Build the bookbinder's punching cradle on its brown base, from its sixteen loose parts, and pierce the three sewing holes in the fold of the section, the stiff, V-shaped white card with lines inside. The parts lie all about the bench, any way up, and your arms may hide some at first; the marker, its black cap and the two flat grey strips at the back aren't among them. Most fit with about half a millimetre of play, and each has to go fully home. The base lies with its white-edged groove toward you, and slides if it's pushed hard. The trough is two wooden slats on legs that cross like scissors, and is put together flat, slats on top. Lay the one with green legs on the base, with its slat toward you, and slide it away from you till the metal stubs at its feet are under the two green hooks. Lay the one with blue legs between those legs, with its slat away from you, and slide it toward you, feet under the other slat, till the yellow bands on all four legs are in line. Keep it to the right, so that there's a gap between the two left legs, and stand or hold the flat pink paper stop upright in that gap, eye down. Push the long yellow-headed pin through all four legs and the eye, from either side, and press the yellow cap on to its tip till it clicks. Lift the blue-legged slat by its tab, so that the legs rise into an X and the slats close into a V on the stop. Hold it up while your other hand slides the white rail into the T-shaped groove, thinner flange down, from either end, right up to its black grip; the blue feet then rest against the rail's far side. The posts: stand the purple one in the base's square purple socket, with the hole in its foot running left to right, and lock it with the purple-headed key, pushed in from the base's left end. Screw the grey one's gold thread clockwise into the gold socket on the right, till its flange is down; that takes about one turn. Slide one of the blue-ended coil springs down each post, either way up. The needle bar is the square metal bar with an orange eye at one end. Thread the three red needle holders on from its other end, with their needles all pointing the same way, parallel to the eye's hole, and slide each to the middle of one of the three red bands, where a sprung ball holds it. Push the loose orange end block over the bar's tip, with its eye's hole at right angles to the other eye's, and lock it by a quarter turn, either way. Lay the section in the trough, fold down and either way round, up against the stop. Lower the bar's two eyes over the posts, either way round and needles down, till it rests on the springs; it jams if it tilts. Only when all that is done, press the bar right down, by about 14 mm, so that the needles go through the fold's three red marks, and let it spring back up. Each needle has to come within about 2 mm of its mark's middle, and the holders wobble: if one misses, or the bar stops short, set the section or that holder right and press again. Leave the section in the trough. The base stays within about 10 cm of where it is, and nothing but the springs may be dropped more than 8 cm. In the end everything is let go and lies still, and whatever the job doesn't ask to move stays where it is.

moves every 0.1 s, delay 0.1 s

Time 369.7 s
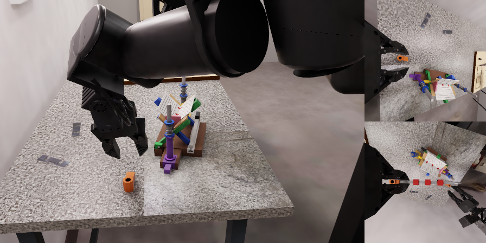C529 R478559467460590481415456470010e560476538 L467603395502588548600494507045e528510319

R504498499502508493491 L501533485502507505500
R501497498501504497491e494501495 L503521490500503502500
R502499500501507495491e491502493 L503508496
R509503500501512489491
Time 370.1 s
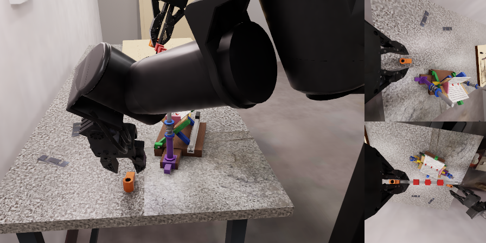C529 R480559467467594487409465478010e556475534 L467611392501587550600500499045e530515318

R510502498502513488491
R509501498503513488491
R509502498502513488491
R507501498502511491491
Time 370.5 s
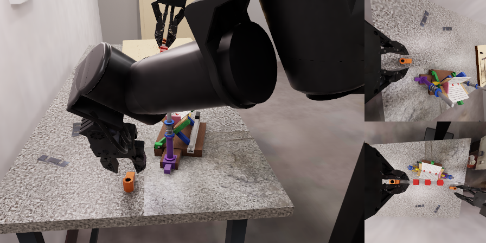C529 R486560467483598495402483495010e550474528 L467611392501587550600500499045e530515318

R505501499501509493491
R505502498501507493491
R505502500501507494491
R506502499501507494491
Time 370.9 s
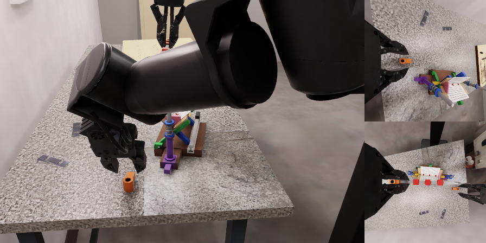C529 R489561467494600498400494507010e545474523 L467612392501587550600500499045e530515318

R506502499501507494491
R503502499501504496491
hold
hold
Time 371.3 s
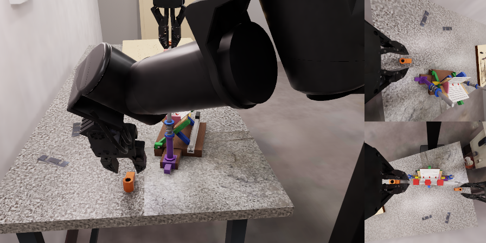C529 R490562467500600500401500514010e543474520 L467612392501587550600500499045e530515318

hold
hold
L500509505500500500486
L499517509500500500486
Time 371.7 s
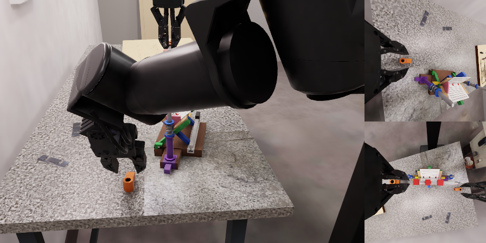C529 R490562467500600500401500515010e543474519 L466612392500587550600500499044e530516318

L501519511500501500490
L501516508
L501512506
L500509505
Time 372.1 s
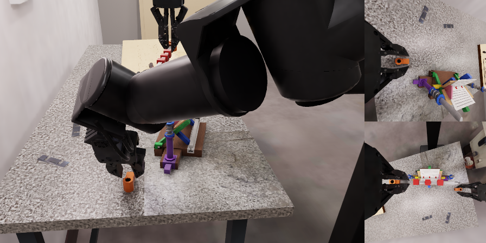C529 R490562467501600500401501515010e543474519 L466618395500587550600501498033e528519322

L500508505
L500507504
L501507504
L500507504
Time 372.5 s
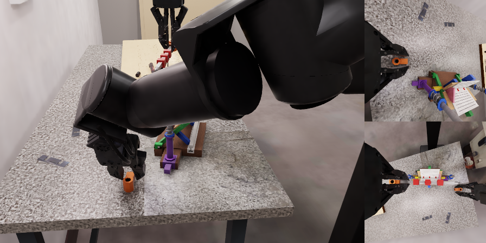C529 R490562467501600500401501515010e543474519 L466621397500587550600501498033e527520323

L500507504
L500504502
hold
L500501500500500500467
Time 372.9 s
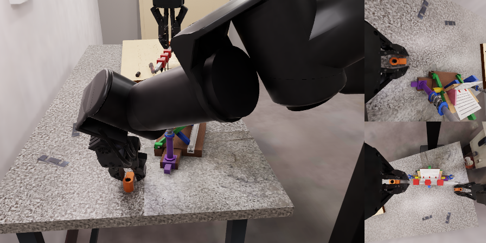C529 R490562467501600500401501515010e543474519 L467623398500587550600501498033e527521325

L500501500500500500467
L500500500500500500477
L500500500500500500481
L500500500500500500481
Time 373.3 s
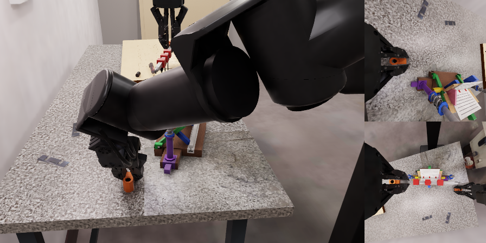C529 R490562467501600500401501515010e543474519 L467623398500587550600501498020e527521324

L500500500500500500481
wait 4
L500489500
L500478500
L498471501501500509490
L498470502502501517490
L505471501502502519490
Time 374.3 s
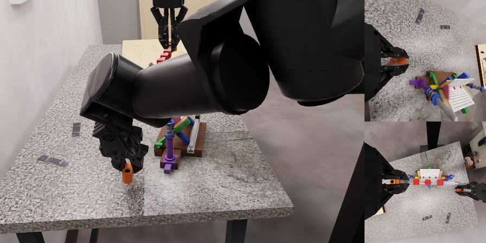C529 R490562467501600500401501515010e543474519 L467615399493586550600509498020e530518319

L506471501502501519490
L508471503502501518490
L508472504501501518490
L509472505501502518490
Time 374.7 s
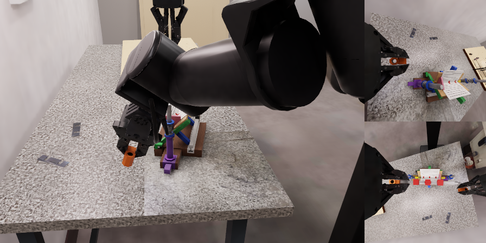C529 R490562467501600500401501515010e543474519 L468603400470579553593537497020e539513309

L510473505502502518490
L510474504502501518490
L511474505501501518490
L511474507501502518490
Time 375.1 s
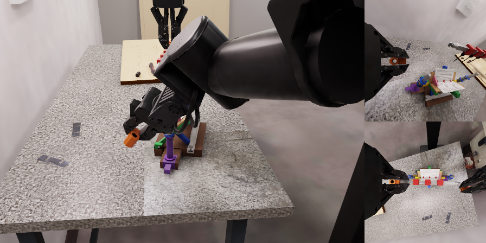C529 R490562467501600500401501515010e543474519 L470591403450566556578562496020e547509304

L511474508502502518490
L511476507502501518490
L512477507501501517490
L512477508501501517490
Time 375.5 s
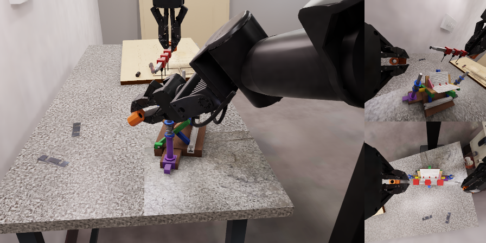C529 R490562467501600500401501515010e543474519 L473579406434548558557582497020e552509301

L511477509502502517490
L512479510502502517490
L510480509501501518490
L511482513502502517490e500516504
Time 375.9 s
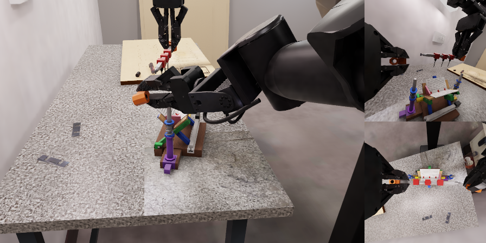C529 R490562467501600500401501515010e543474519 L476568409425527560532595498020e553510301

L511484514502502517490e498519506
L511490514502501517490
L510494517501501517490
L505500511500501509490
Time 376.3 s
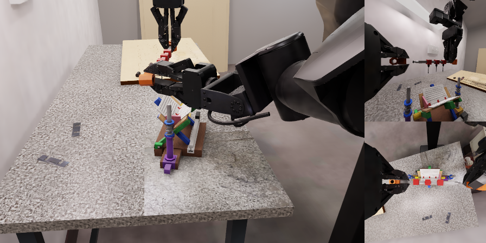C529 R490562467501600500401501515010e543474519 L480559414422503562504600500020e552517303

L503504505
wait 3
L500502501
L501502503
L501503505501500500490
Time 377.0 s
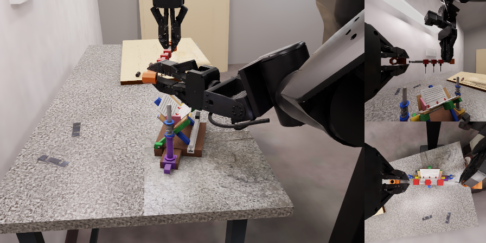C529 R490562467501600500401501515010e543474519 L481560417422499563500600500020e550520305

L502503505
L501502503
hold
L500501501
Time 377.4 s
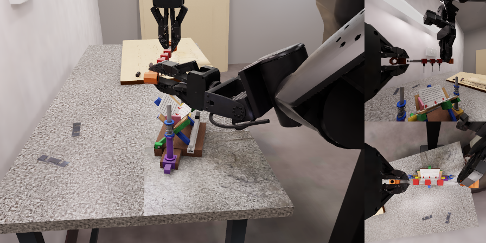C529 R490562467501600500401501515010e543474519 L482560418422499563500600501020e549522306

L500501502
L500501503
L500500504
L501500505
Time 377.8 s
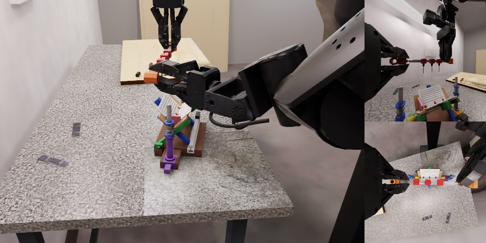C529 R490562467501600500401501515010e543474519 L482560419422499563500600501020e548522307

L501500506
L501500504
L501500502
hold
